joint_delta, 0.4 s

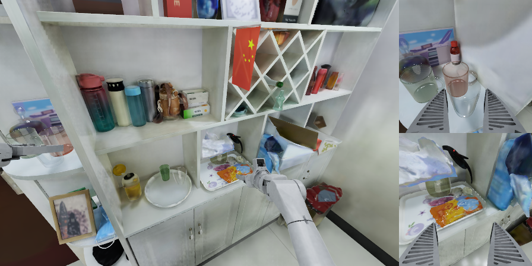R joints -68 0 0 -102 -1 -54 -1, 522 -242 143, 77 -3 -64, -2 -100 2, 119. L joints 133 48 -85 -131 -82 55 -8, 300 504 494, 84 -7 -53, -7 -100 0, 86. Base. Camera -104 27 788, 86 0 -51, 0 -100 0

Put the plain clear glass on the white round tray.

L499500501500503500500485 B500500500
